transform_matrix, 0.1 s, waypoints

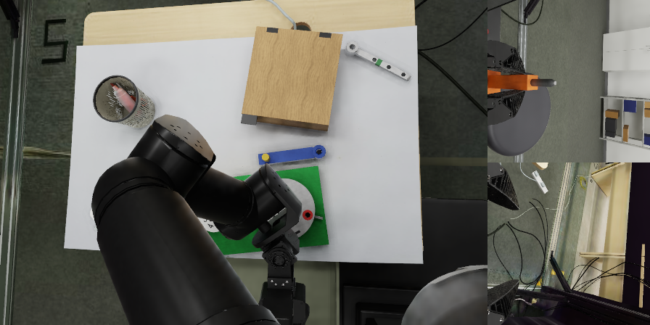R 486 -335 195, 79 22 -57, 27 -96 0, 92. L -157 262 79, -93 -1 -37, -1 100 0, 20. Camera 147 216 865, 10 17 -98, 3 -99 -17
right matrix: 0.549 0.271 0.791 0.486 0.153 -0.963 0.224 -0.335 0.822 -0.002 -0.570 0.195; gripper: 0.092
left matrix: -0.369 -0.012 -0.929 -0.157 -0.007 1.000 -0.009 0.262 0.929 0.003 -0.370 0.079; gripper: 0.020

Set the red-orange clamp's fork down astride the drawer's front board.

left matrix: -0.371 -0.004 -0.929 -0.156 0.000 1.000 -0.005 0.262 0.929 -0.002 -0.371 0.073; gripper: 0.007
